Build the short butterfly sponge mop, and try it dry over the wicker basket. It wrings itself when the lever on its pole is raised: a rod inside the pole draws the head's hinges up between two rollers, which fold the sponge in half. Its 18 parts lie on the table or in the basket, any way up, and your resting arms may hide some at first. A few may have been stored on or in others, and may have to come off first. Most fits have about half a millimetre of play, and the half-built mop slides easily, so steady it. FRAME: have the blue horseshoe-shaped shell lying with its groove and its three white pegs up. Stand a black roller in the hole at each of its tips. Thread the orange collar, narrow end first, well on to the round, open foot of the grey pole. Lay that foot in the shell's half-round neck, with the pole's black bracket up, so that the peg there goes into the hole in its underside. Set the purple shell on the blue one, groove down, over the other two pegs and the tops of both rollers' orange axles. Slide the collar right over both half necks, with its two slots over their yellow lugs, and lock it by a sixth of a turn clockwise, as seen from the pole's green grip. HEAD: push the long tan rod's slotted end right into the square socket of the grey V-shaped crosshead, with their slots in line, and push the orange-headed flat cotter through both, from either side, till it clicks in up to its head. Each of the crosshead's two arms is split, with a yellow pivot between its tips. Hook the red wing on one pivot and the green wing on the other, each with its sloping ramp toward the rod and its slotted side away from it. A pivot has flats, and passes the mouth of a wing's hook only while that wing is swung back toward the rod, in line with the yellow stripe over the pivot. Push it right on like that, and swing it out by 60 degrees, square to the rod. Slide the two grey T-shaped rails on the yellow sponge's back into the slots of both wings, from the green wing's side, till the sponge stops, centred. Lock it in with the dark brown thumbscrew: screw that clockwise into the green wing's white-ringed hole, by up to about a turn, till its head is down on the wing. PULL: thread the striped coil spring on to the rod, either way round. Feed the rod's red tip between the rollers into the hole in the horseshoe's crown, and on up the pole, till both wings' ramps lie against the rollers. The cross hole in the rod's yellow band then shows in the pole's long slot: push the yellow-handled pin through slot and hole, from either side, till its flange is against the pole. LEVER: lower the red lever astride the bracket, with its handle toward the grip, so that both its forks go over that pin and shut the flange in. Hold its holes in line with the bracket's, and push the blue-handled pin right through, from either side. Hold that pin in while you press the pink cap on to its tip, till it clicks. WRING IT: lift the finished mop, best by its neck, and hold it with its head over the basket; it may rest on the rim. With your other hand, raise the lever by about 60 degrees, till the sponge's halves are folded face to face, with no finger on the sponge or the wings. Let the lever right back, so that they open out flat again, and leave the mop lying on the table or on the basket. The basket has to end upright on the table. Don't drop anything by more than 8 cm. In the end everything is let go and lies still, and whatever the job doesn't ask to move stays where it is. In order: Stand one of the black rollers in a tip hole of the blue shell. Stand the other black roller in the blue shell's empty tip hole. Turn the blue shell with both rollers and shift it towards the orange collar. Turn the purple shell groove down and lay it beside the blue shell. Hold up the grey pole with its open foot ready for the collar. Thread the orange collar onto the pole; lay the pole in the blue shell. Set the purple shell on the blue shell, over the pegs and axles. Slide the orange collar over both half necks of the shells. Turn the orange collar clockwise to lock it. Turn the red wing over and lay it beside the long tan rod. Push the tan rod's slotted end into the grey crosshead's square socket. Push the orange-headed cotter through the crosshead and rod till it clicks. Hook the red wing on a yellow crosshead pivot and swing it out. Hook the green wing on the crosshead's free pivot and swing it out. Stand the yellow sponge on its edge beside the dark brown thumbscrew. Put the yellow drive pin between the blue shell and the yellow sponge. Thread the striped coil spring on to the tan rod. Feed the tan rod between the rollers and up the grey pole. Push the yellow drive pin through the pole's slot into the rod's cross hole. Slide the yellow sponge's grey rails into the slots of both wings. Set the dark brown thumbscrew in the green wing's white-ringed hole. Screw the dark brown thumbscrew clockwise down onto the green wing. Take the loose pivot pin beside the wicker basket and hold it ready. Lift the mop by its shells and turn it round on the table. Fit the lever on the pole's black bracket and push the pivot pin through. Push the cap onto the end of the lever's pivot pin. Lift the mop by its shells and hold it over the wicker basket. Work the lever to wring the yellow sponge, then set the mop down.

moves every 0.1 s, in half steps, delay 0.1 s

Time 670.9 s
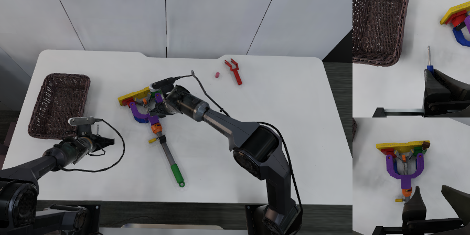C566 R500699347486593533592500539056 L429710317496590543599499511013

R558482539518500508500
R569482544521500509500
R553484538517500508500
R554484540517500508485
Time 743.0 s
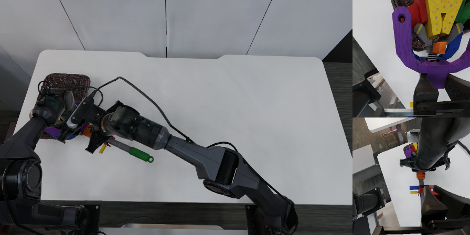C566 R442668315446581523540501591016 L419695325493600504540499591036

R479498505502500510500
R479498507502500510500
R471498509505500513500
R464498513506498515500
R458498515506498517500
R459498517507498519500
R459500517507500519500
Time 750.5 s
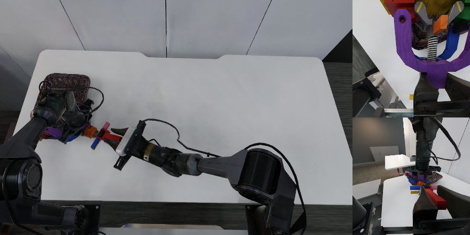C566 R450675311410519538539500592034 L420695324494600503540500592036

hold
hold
hold
hold
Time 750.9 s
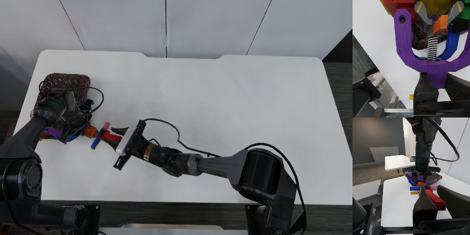C566 R450674311410518539540500592034 L420695324494600503540500592036

hold
R526494487
R554488476
R552488476
R557486473
R564484469
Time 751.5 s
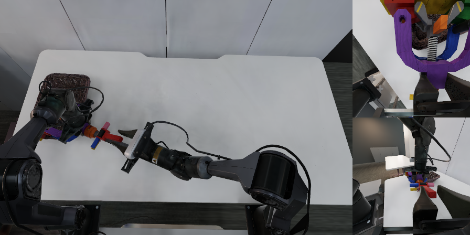C566 R458672308410518539540500592034 L420695324494600503540500592036

R555488473
R559488489500504500500 L517490504500502500490
R569488503500508502500 L535480508
R562490509500510502500 L537478507500504500490
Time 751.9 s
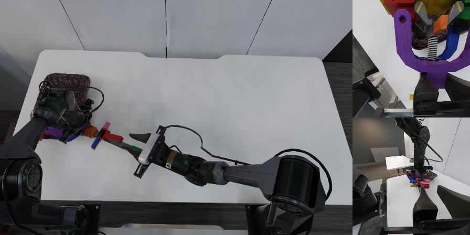C566 R468669304410518540540500592034 L421694324494600503540499592036

R567490518501514504500 L552480509500506500490
R572490523501516504500 L566488508500506502490
R566492522502514501500 L562492509
R568490524502514501500 L568496509499504502490
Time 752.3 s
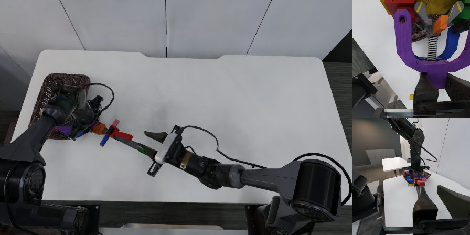C566 R479666306413515546547500589034 L430691326494600506543498590036

R574490524502516501500 L573500510498506500490
R566492522500514502500 L564506508496506501490
R568492522501514504500 L568506509497506503490
R574490524501516504500 L575506510497506503490
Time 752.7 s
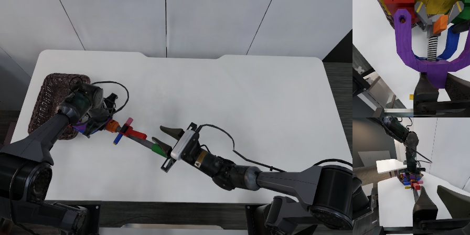C566 R491664310416513553554500584034 L442691329494600507546496589036

R565492520501514504500 L566506508497504503490
R567490520500514502500 L564514508497504503490
R571490521500514502500 L564522508497504503490
R562494517500512502500 L553524505497504503490
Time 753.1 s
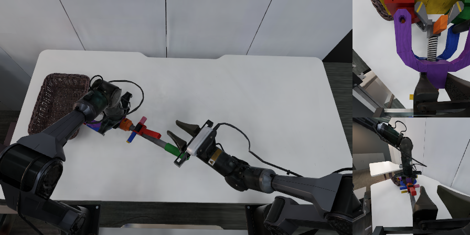C566 R503661314422510561562500579034 L453692331493599508548496588036

R535504508 L545542505497504503490
R512510499 L539560507
R501508498 L526548506
R500508498 L518552506500504502490
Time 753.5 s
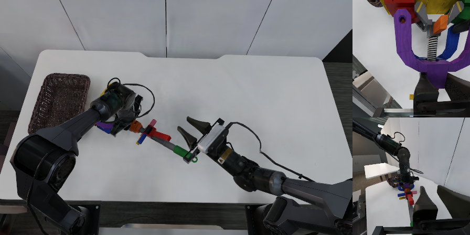C566 R509660315425508565565500576034 L461698331492599507549498587036

R500508498 L511552501
R500510498 L508558498
R500510498 L505544495
R500508498 L503538495
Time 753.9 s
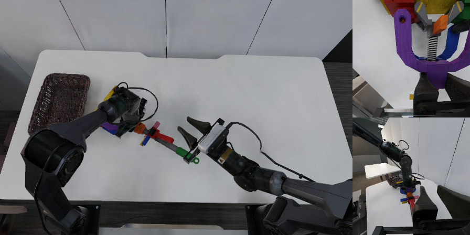C566 R509660315424508565565500576034 L463705332492599508550497586036

R498508499 L503534495
R498506500 L503534495
R500504500 L502532493
R500504500 L502530491
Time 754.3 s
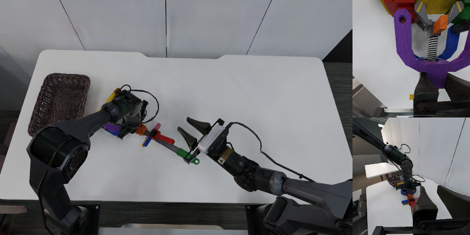C566 R509660315424509564565500576034 L464710333493599509550496586036

L502528491
L500528492
L500528492
L500522492
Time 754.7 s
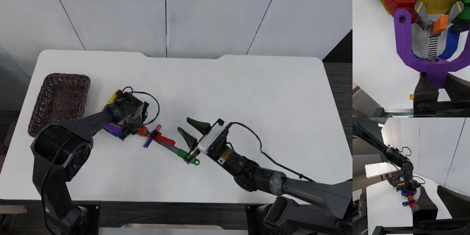C566 R509660315424509564565500576034 L464712333493599509550496586036

L500516492
L498512492
L498512492
L498512492
L498510492
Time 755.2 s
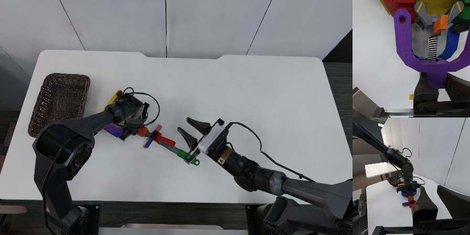C566 R509660315424509564565500576034 L464713333492599509550496586036

L498508492
L499506494
L499504496
hold
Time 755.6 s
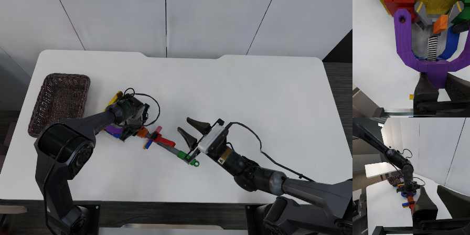C566 R509660315424509564565500576034 L464714332492599508551498586036

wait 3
L500510500
L500520500
L500524500
L500516502
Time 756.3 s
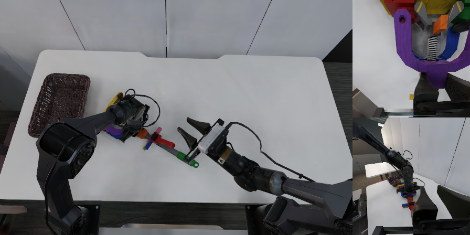C566 R509660315424509564565500576034 L464716332491599507551499586036

L500514502
L500514502
L500516502
L500518500
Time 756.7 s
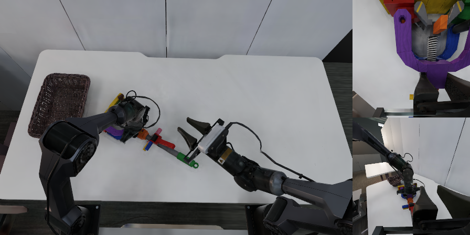C566 R509660315424509564565500576034 L464719332491599507551498586036

L500518500
L500514500
L500510500
L500510500
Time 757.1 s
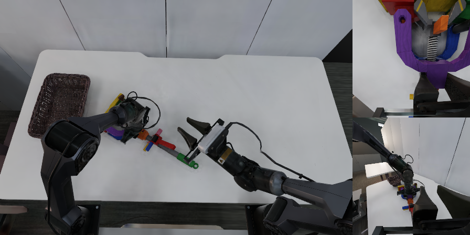C566 R509660315424509564565500576034 L464720332491599508551498586036

L500508500
L500508500
L500508500
L500508500
L500506500
L500504500
L500504498
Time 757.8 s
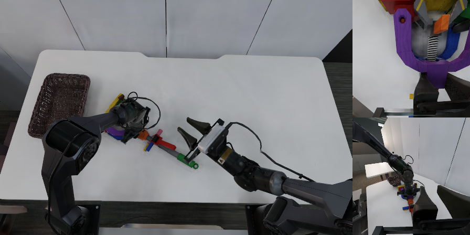C566 R509660315424509564565500576034 L464721332491599508551498586036

hold
hold
L500500498498500500523
L500500498498500500523
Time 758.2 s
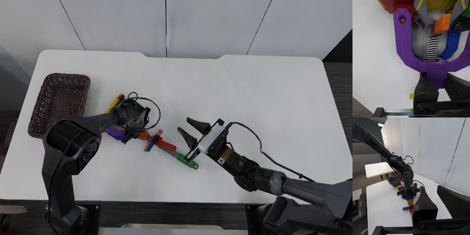C566 R509660315424509564565500576035 L464721332491599508551498586038

L500500498498500500518
hold
hold
hold
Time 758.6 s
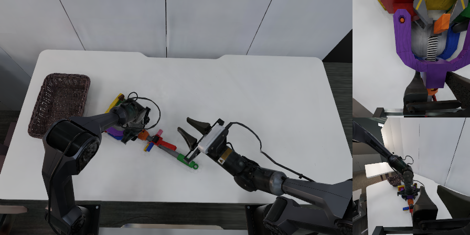C566 R509660315424509564565500576035 L464721332492599508551498586057

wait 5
L498478499
L498456499
L500436498
L500424502
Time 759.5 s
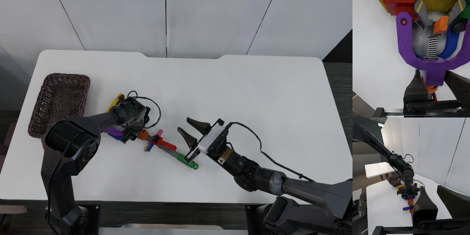C566 R509660315424509564565500576035 L464718332491599506552500586057

L497420497
L496418491
L491414482
L490412478
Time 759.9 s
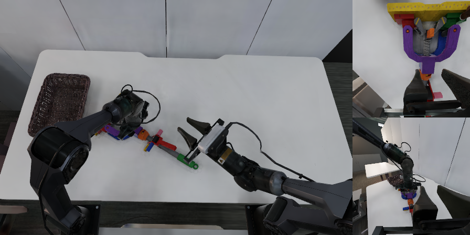C566 R509660315424509564565500576035 L464706331491599506551499586057

L487412474
L487412474
L491438482
L496466491
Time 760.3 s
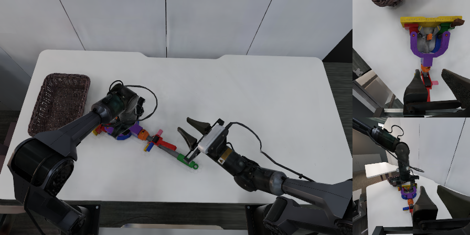C566 R509660315424509564565500576035 L461693328491599507551499586057

L499486496
L502490500
L502490500
L502490500
L502492501
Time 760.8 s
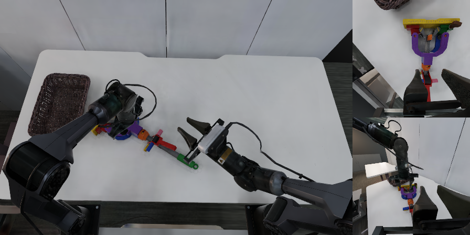C566 R509660315424509564565500576035 L461691327491599506551499586057

L502496500
hold
hold
hold
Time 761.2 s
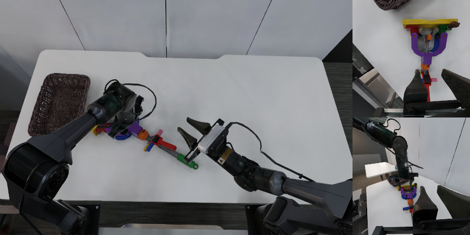C566 R509660315424509564565500576035 L461690327491599507551498586057

hold
hold
hold
hold
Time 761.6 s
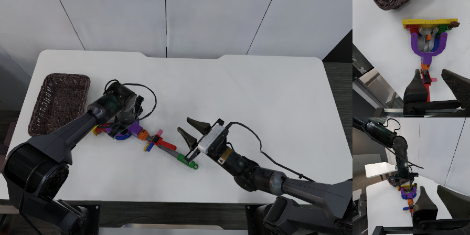C566 R509660315424509564565500576035 L461690327491599507551498586057

hold
hold
hold
hold
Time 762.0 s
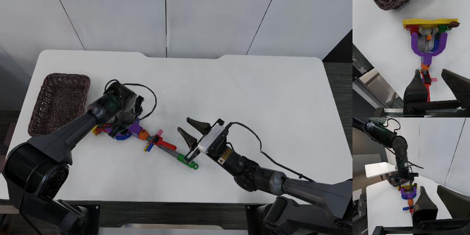C566 R509660315424509564565500576035 L461690327491599507551498586057

hold
hold
hold
hold
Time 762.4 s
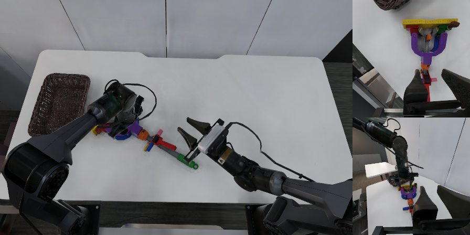C566 R509660315424509564565500576035 L461690327491599507551498586057

done
